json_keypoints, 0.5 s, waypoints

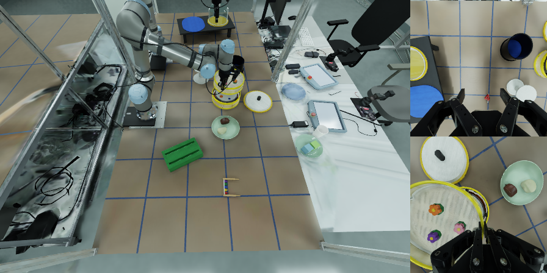R 551 -272 171, 0 0 -100, -50 -87 0, 8. L 524 314 331, 3 2 -100, 4 -100 -2, 88. Camera 424 -1125 998, 0 49 -87, 100 -1 -1
{"right": {"points": [550.8, -272.2, 291.2, 557.9, -259.6, 171.2, 543.9, -284.2, 171.2]}, "left": {"points": [521.3, 310.8, 450.9, 526.3, 259.8, 329.7, 522.5, 367.5, 332.2]}}

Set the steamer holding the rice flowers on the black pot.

{"right": {"points": [561.5, -234.1, 319.2, 566.4, -225.3, 199.2, 556.4, -242.7, 199.2]}}
